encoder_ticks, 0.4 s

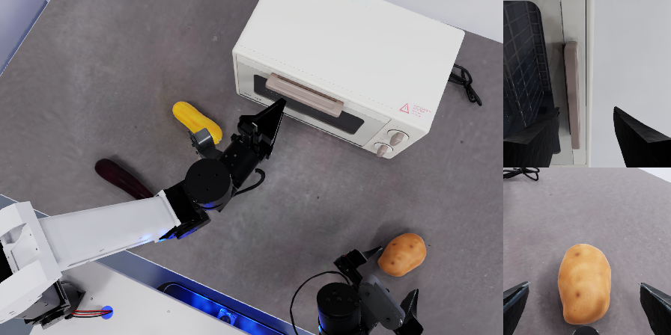R joints 37 80 23 11 56 43, 303 -251 74, 79 -42 -44, -47 -88 0, 94. L joints -35 108 52 58 -22 -89, 459 54 198, 97 -24 0, 0 0 100, 46. Camera 231 1 759, 21 10 -97, 40 -92 -1
2470,2953,2312,2169,2683,2532,94,1654,3280,2638,2708,1799,1033,46

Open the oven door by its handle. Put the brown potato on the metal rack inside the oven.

2468,2956,2313,2168,2688,2534,94,1653,3287,2638,2706,1794,1036,45
